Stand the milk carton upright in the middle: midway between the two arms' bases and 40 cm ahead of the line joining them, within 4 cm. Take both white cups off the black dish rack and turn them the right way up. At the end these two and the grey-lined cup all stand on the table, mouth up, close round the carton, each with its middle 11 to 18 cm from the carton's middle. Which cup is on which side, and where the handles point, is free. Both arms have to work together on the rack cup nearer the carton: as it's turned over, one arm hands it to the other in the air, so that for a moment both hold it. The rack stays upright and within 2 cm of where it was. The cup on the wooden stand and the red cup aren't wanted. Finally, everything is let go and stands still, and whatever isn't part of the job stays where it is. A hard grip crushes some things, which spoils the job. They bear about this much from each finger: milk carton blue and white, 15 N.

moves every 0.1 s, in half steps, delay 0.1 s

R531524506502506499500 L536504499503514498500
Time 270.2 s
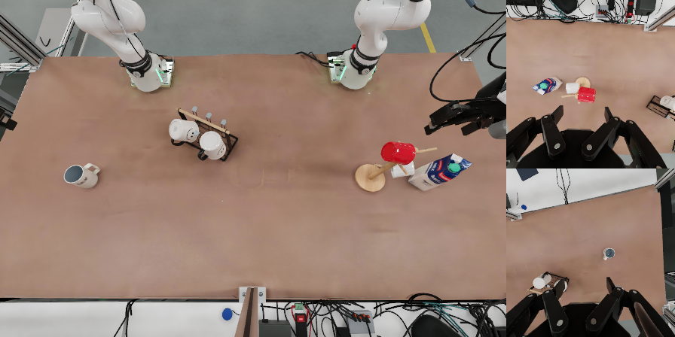C570 R354611315501600500401501514088e362566430 L617624318495600501400495499089e626564437

R560548512503512498500 L572510499505526497500
R603580519505520497500 L627518498510546493500
R633600527505524497500 L666522498515558490500
R650608538505528494500 L682536496516564489500
R653610546505530494500 L681548492516564489500
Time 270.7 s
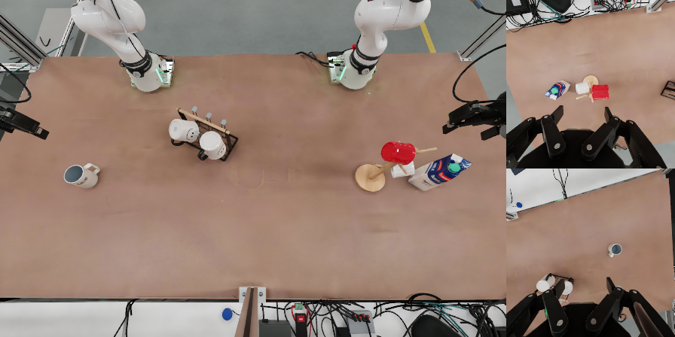C570 R367622316501600504402501521088e364566430 L634627319499600505402498522089e628565434

R650606549504530492500 L663578490515560490500
R645606548504532492500 L646600490515556490500
R644604547504532492500 L622628487510550490500
R643604545504532492500 L605648491509544492500
R643604542506532491500 L585656497507538493500
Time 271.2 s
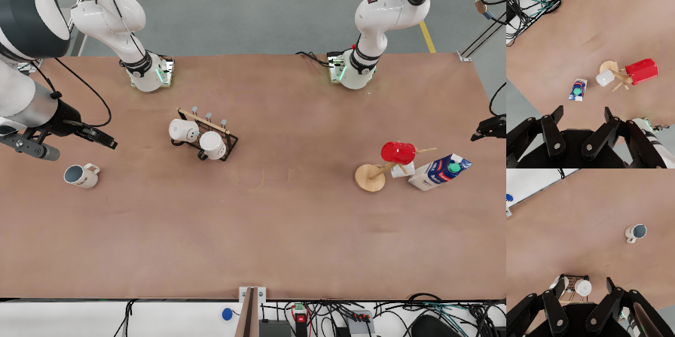C570 R395644322505600509407501537088e368566432 L664645317507599512416500554089e632568426

R645606538506532491500 L574654502507532493500
R645608534506532491500 L554630504505524494500
R646612528507532493500 L535610505502516496500
R647612527507532493500 L519564504501510497500
R646610526509532492500 L514526503501508497500
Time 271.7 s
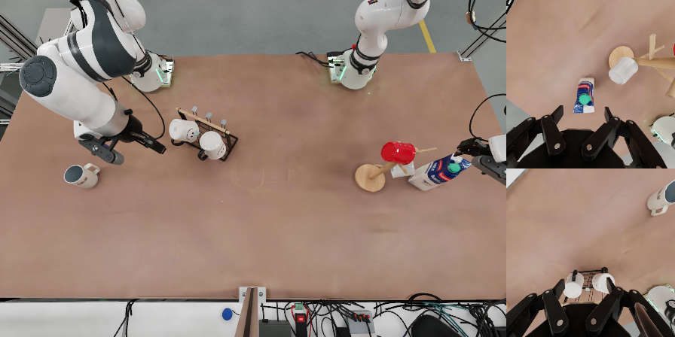C570 R422665329509599512415502553088e372567430 L674673317511598515424499565089e635572419

R627594519507528493500 L512498504501506497500
R606578517505526494500 L511488502499506496500
R568544507504518495500 L511486502499506496500
R537518501501514494500 L511488502
R518498498501510494500 L508488502
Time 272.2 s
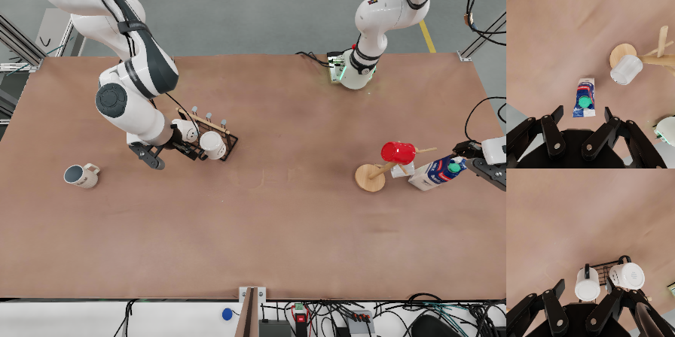C570 R442682333512598514422501563088e378571422 L675676317512598515426499567089e635572418

R512488496499508496500 L504490502
R509488496499508496500 L502492503
R509488496499508496500 L499496503
R508490497499506496500
R504492499 L498504504
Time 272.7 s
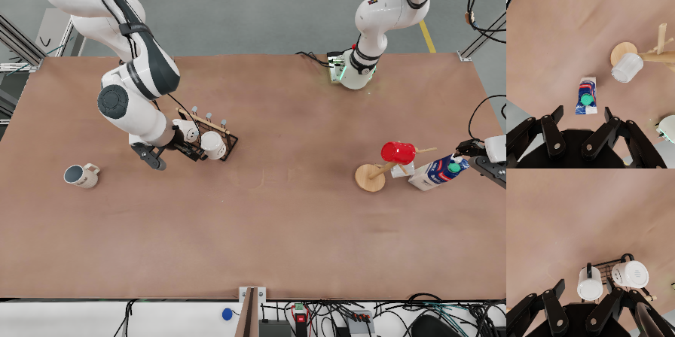C570 R443682333514598514424502565088e379571421 L676674317513598514427500568089e635572418

R500494500 L498504504
R498496501 L498504504
L498504504
hold
R498502504
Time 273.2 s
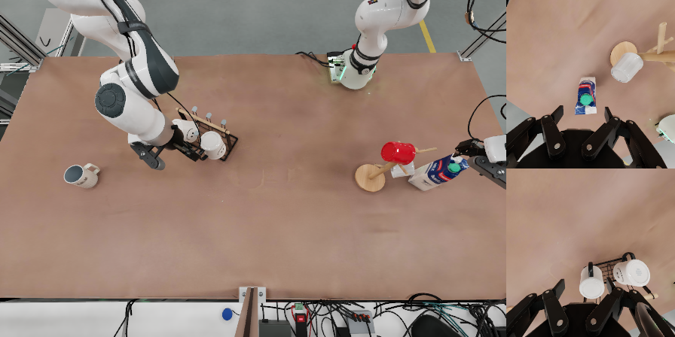C570 R444681333516598513425503566088e378571422 L676674317513598514427500568089e635572419

R498502504
R498502504
R498502504
R498502504
R498502504
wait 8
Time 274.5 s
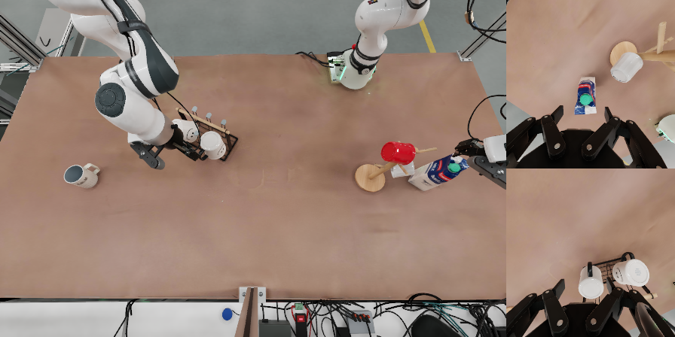C570 R443681333516598513425503566088e378571422 L676674317513598514427500568089e635572419

R503526505500498500461 L501522502498492501473
R507554510500498500461 L502542503498486501473
R511580516500496500462 L503554505500484500474
R516598520500496500477 L501556502501486502489
R519598516502494499492 L502554496501490502500
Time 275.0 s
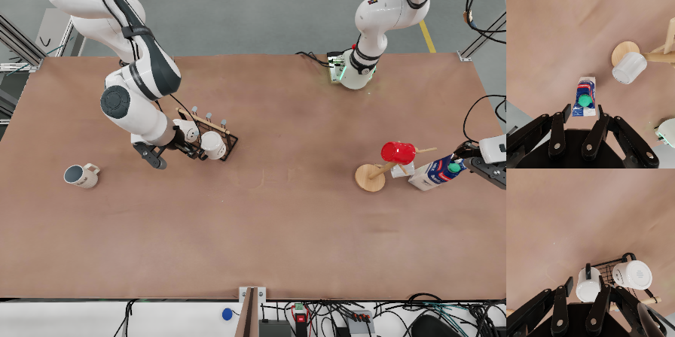C570 R443687335515598513425503566053e379571422 L676678319513598514424501565062e635572418

R521592512502494499500 L500552490501494502500
R521576505501494497500 L501540487
R521564502501494497500 L501528487
R520556501499494498500 L501518487
R520552501499494498500 L501512487
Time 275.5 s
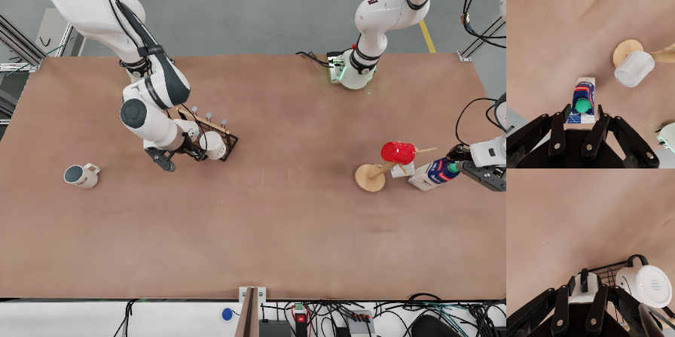C570 R444701338515598514425502566049e381574417 L676684319513598515423500564062e636573417

R520552501499494498500 L501510487
R521554502499494498500 L502510489
R519542499502494499500 L502510489
R518530498502494499500 L500506490
R517518496501494497500 L500502493
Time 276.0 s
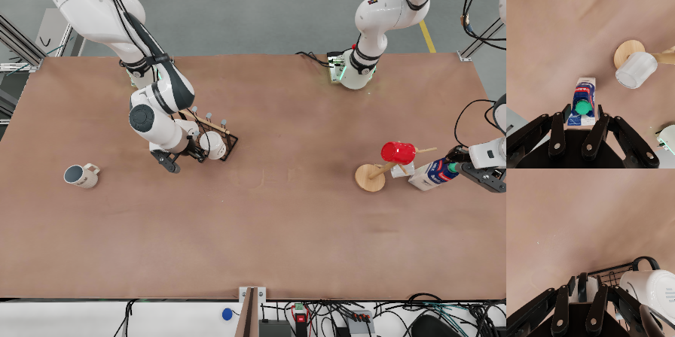C570 R445708339515598514425502566049e382575415 L676685319513598516422500563062e636573416

R517512493499494498500 L499500496
R517510493499494498500
R515510494499494498500 L497496502
R514510493 L498498504
R512510492 L498498504
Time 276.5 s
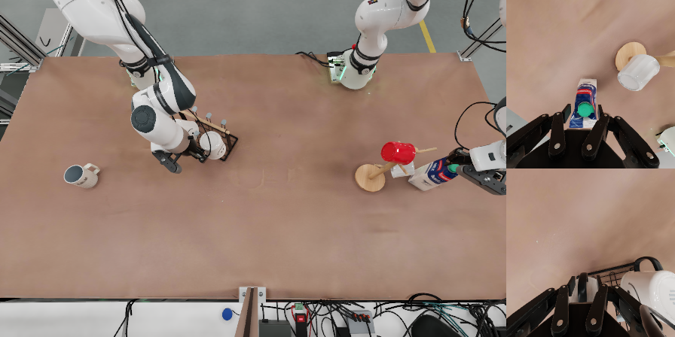C570 R446709340515598513424503565049e383576414 L676686317512598515422500562062e636574414

R507506493 L498498504
R503504493 L498498504
R499500496 L498498504
L498498504
R497496499 L498498504
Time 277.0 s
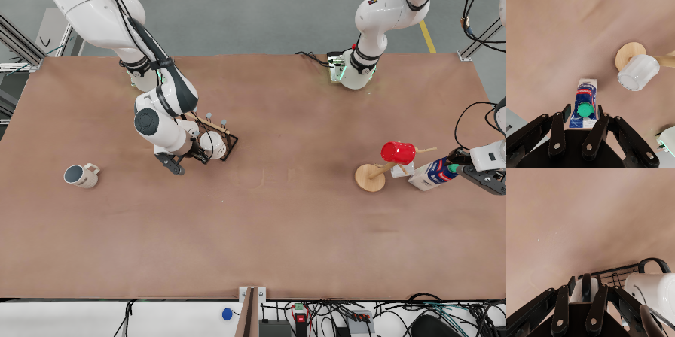C570 R448710339516598514423503564049e384577413 L676686318512598515421500562062e636574414

R496498501 L498498504
R497498502 L497498502
R497498502
R498498504
R498498504
R498498504
R498498504
R498498504
R498498504
R498498504
R498498504
R498498504
R498498504
R498498504
R498498504
R498498504501500502460 L501502502500500500482
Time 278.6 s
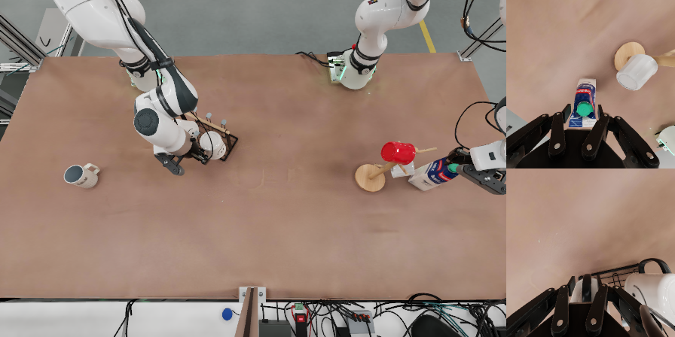C570 R447710338516598513424504564049e384577413 L676685318512598516422500562062e636574415

R498498504501500502460 L501502502500500500482
R497498502500500500460 L501502502500500500482
R497498499500500500465
R497498499500500500480
R499500498500500500483
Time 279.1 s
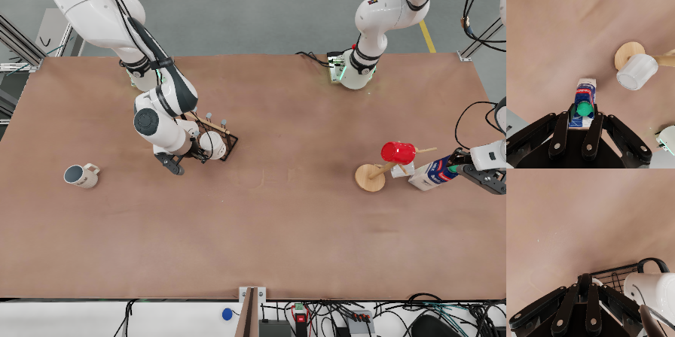C570 R447710339516598514423503564016e384577413 L676685318512598516422500562043e636574415

R500500500500500500483
R500500500500500500483
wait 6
L501510502
L502520503
R495484493 L501520502
R490470490 L502516499
R489450488 L502514499
R490432485 L502514499
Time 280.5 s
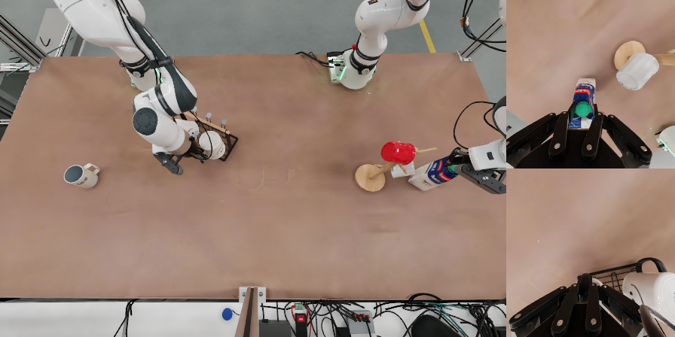C570 R446709339515598514424503564016e383576414 L676687319512598516422499562043e636574415

R493406486 L502514499497500499460
R498386487 L502512499500500500460
R499368488 L501512502500500500460
R502360489 L501514502500500500463
R502354489 L499482506500498500463
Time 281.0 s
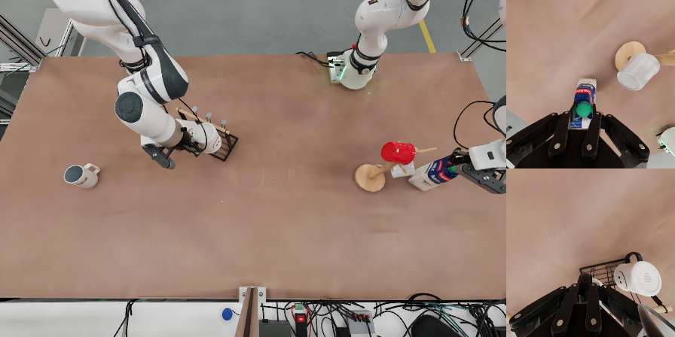C570 R445691338515598514423503563016e380572421 L676686318512598515422500562038e636574415

R501352487 L500448510500498500463
R500374486487498495490 L496428551500492500490
R498396482474492487490 L495414591502486499490
R491426484459484480490 L492424647502480499490
R488448486450476474490 L488442688502474499490
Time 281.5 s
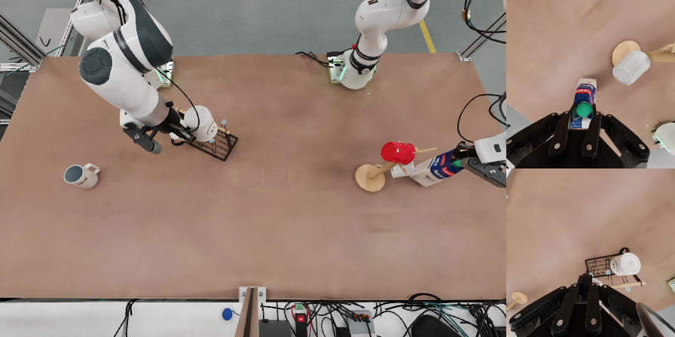C570 R446665337519598508420511559016e375567433 L676680324511598515420499560038e635571422

R480460492445474473490 L475460711501470497490
R476464497442472472490 L464470719501468497490
R476460497440472473490 L425474695499470496490
R476456497440472473490 L391476667498472494490
R482454498440472473490 L352476609499478491490
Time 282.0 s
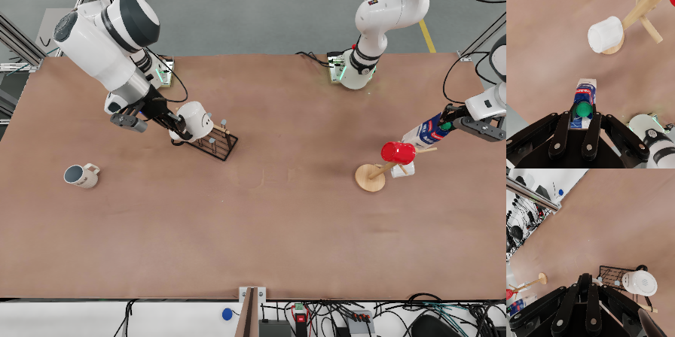C570 R445657335539590481417544534016e368563450 L668675358505598518411496545038e631563450

R484452499440472473490 L323478561499482491490
R488452496440472473490 L306480517500486493490
R488450496440472473490 L302484491499486496490
R489452495445476477490 L306486478502488496490
R493458493457482483490 L370486480502490496490
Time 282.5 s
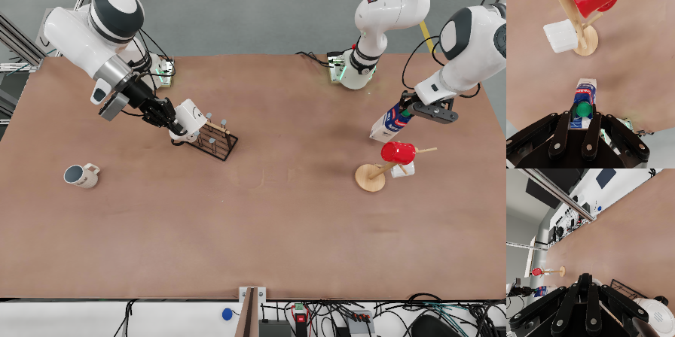C570 R443649335561569461425566498016e359563459 L634674368506598517407499536038e625563468

R493454493456480482490 L370486477503490498490
R494450492451478478490 L359486471504488499490
R494444492443474474490 L329486463504486499490
R493438493439470471490 L305488460504488499490
R490434492438470470490 L294490457506490498490
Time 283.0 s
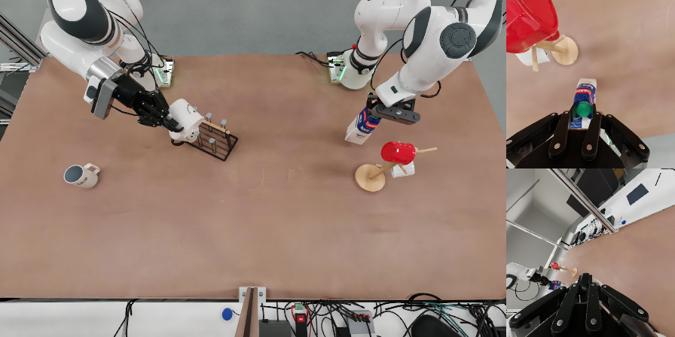C570 R441643335576546454438571467016e352563459 L606673366505599516405500531038e623563465

R487434492438470470490 L292490456506490498490
R485436493441472470490 L294492455507488500490
R485440493442472472490 L293492453507488500490
R485446489443474474490 L291494454507486500490
R486456483443474474490 L290494455507486500490
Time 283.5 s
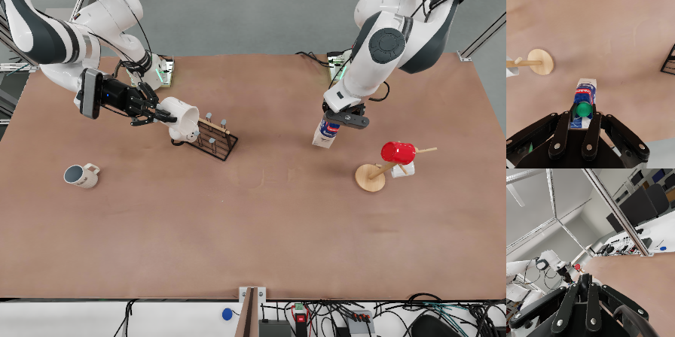C570 R440631336592509462464562430016e348564458 L569673361505599515404500527038e618563450

R490468478444474475490 L292494456509488499490
R492478474445474480490 L296494454508488497490
R496484469447474483490 L298496450505490494490
R502494467454476490490 L297498445503490493490
R506504469462478494490 L294500445503488493490
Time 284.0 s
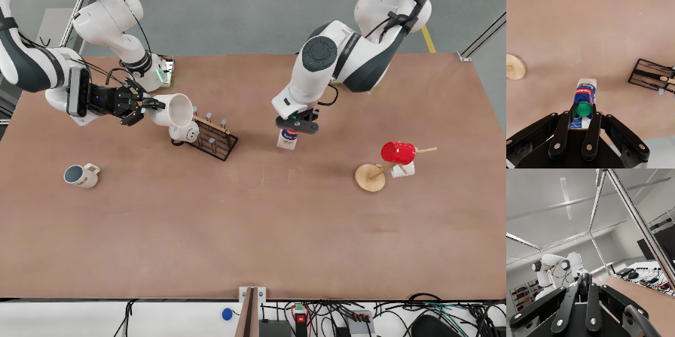C570 R436619338595476479488536407016e353563447 L531672358501598518402497521038e609569429

R510516472478484503490 L314514448503488493490
R510522476488488508490 L334528449503490493490
R509522482497492509490 L386550454503492493490
R505518487498494508490 L432566457500492493490
R503516491500494507490 L472550463500492493490
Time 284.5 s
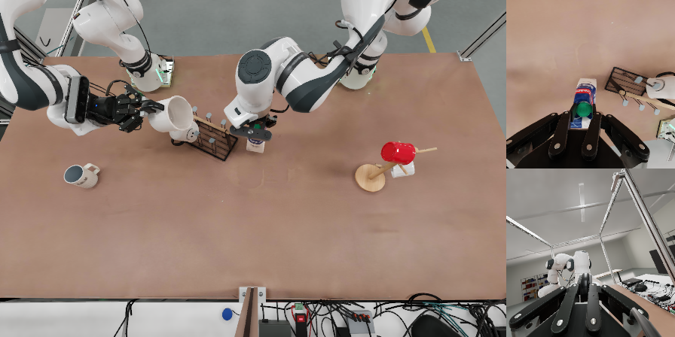C570 R436618335595470488495524403016e361564437 L500676354500598520402497518038e595583411

R503518491500494507490 L492528467497494492490
R503520493501494509490 L498504470494494495490
R504518495500496507490 L498492472491496494490
R502512496502496506490 L499492477493496493490
R503504501 L500494478493496493490
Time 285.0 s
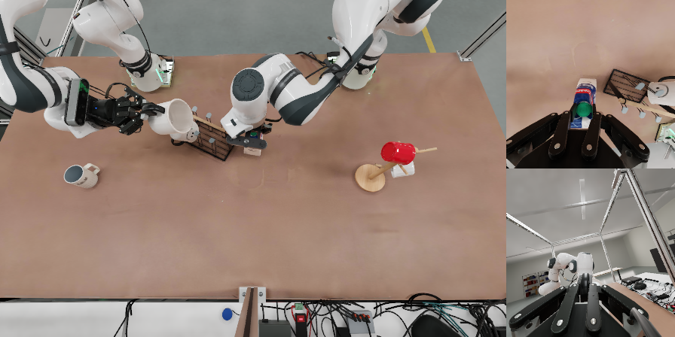C570 R437620334596473490496523403016e363565435 L498682352500598522401497516038e591588407

R501500502 L499496484495496493490
R501496502 L499500491
R499496503 L499504496
R499496503 L498508497
R499496503 L499508498
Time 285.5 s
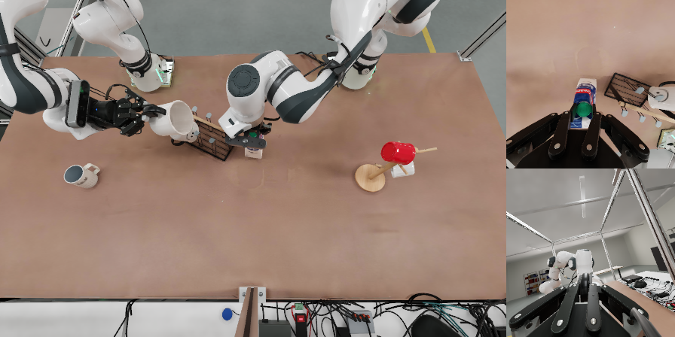C570 R437621334596474491497523403016e363565434 L498681350503598519401500515038e590589408

R501496502
R499496503
R499496503 L501496502
R499496503 L501494502
R498496501 L501494502
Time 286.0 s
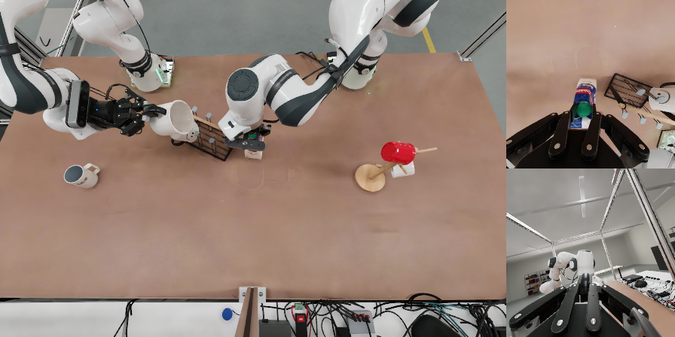C570 R437621334596474491497524403016e363565434 L498682350503598520401500514038e590590407

R499496503 L502496503
R499496503 L502498503
R499496503 L502498503
L502498503
L502498503
L502498503
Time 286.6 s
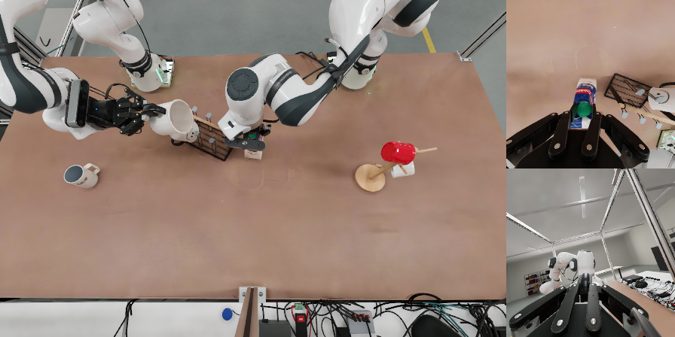C570 R437620334596474491497523403016e363565435 L498682350503598520401500514038e590590407

L502498503
L502498503
L502498503
L505508504
L505520504
L505530504
L504538502
L501530497
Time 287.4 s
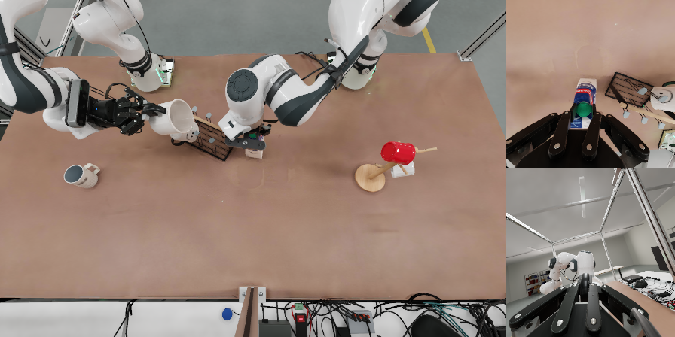C570 R437620334596474491497524403016e363565435 L498683351504598521401501515038e590590407

L500522493
L500514490497500502523
L499512488495500503523
L499510488495500503523
L502508492498500504517
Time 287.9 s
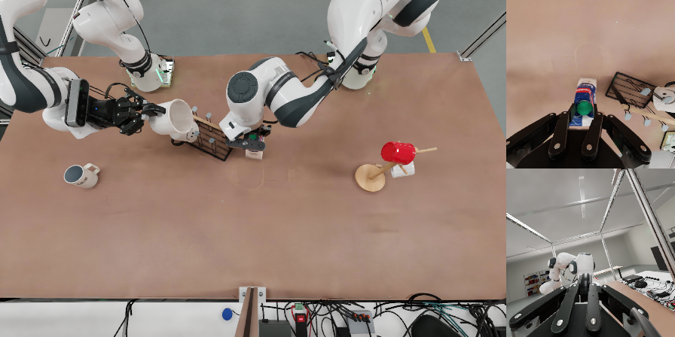C570 R437620334596474490497524403016e363565435 L498686351504598520401501515049e590590407

L504506495498500501505
L505502497
hold
hold
hold
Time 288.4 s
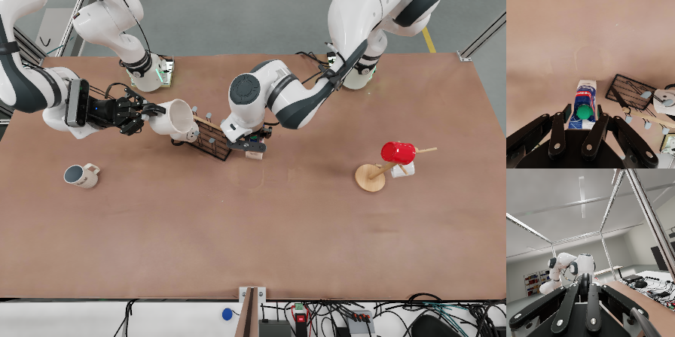C570 R437620334596474490497524403016e363565435 L498687350503598519401500514060e590590407

hold
hold
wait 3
L497468499
L497436499
L495402496501500504529
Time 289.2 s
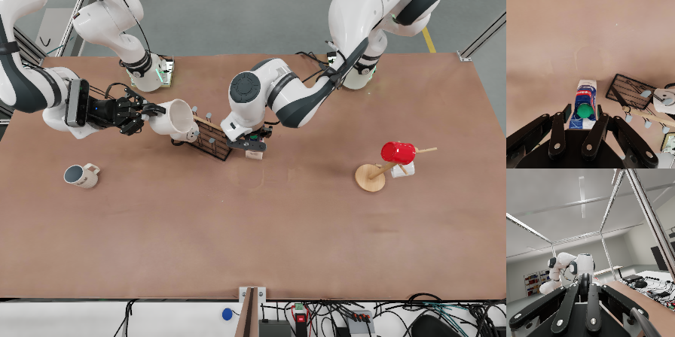C570 R437620334596474490497524403016e363565435 L499686350503598518401500515060e591589407

L492378498503498508529
L474374494504496527528
L460380491508496543516
L450396484508496558500
L448410477508494565500
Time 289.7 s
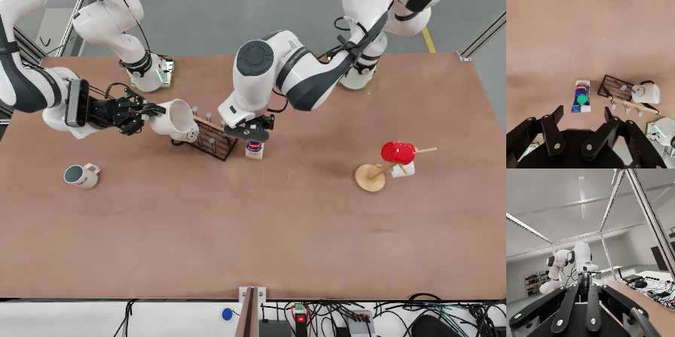C570 R437620334596474490497524403016e363565435 L495665347490598516402487515088e595583411

L448420477508494568500
L449424482508492568500
L447422483506492566500
L445418484506492566500
L444414482506494566500
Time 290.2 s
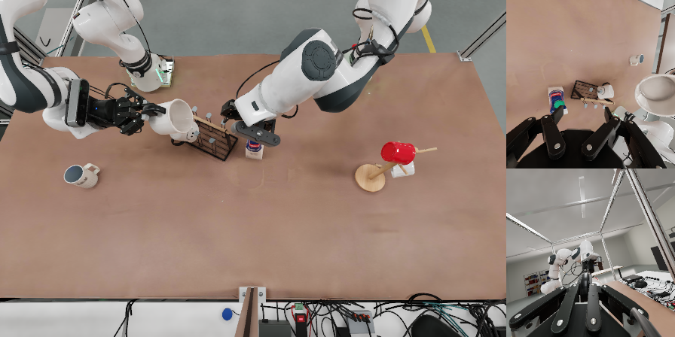C570 R437620334596474490497524403016e363565435 L485649340449585516416447511088e604578413

L443410481505494567500
L445410477504494565500
L446410474504494565500
L452422480505494557500
L458432481507494549500
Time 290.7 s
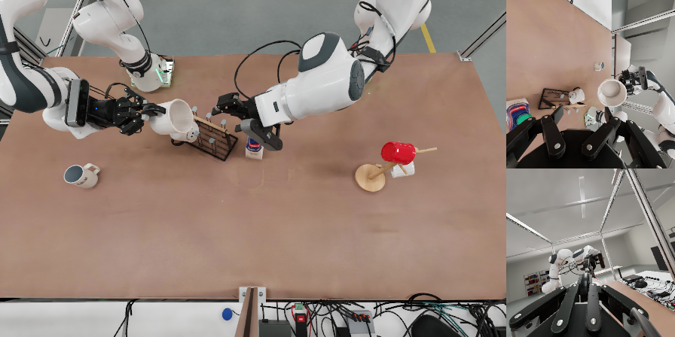C570 R437620334596474490497524403016e363565435 L476634335420558514443418510088e609577413

L465454485508496533500
L472468488508498522500
L479476490509500516500
L480476492507500514500
L482474491507500514500
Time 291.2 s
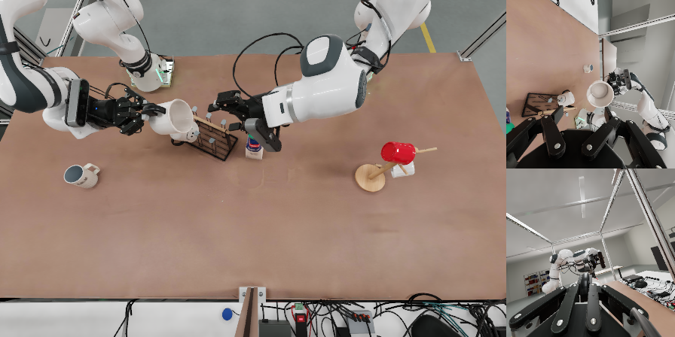C570 R437620334596474490497524403016e363565435 L474630334413548512453412509088e611577412

L482474491507500514500
L483478490505500511500
L486484490506500508500
L491490494
L496496498
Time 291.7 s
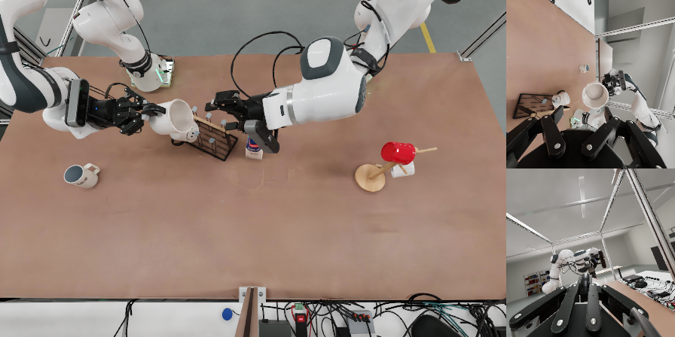C570 R437620334596474490497524403016e363565435 L472628333411543513458410506088e611578410

hold
L501498504
L502498506
L502500506
L503500505
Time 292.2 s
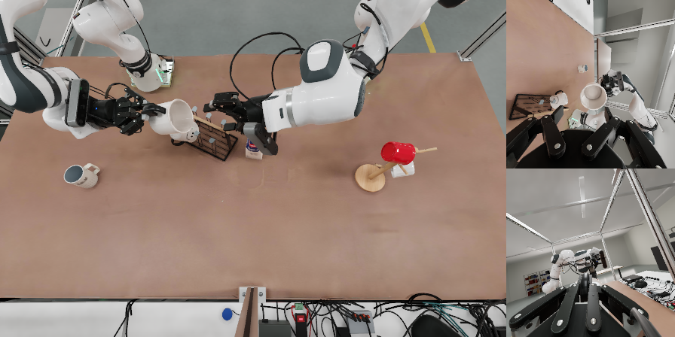C570 R437620334596474490497524403016e363565435 L471627332410541514459409506088e611579409

L503502505
L504502502
L504502502
L504502502
L504502502
L504502502
L504502502
L504502502
L504502502
L504502502
L504502502
L503504501
hold
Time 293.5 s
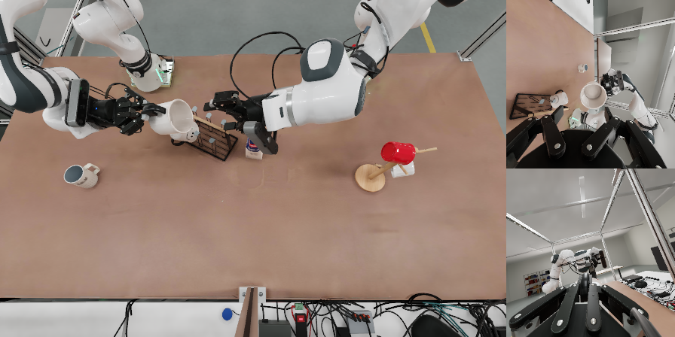C570 R437620334596474490497524403016e363565435 L471627333410542514459409506088e611579409

hold
hold
hold
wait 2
L477516506498500501460
L456534511498498501460
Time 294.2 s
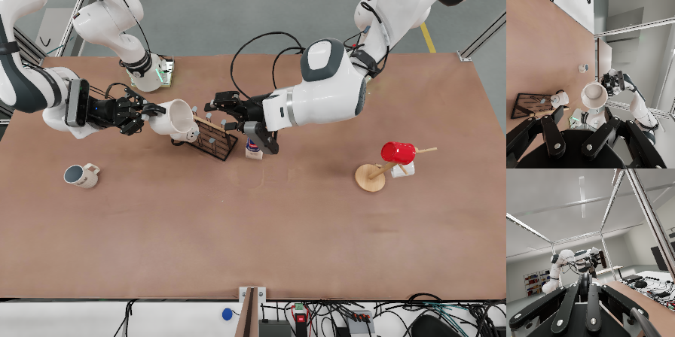C570 R437620334596474490497524403016e363565435 L472627333410542514458409506088e611579409

L436552513499498503460
L420564511499498506473
L416566505500498507488
L416564497500498507500
L424548489498498508500
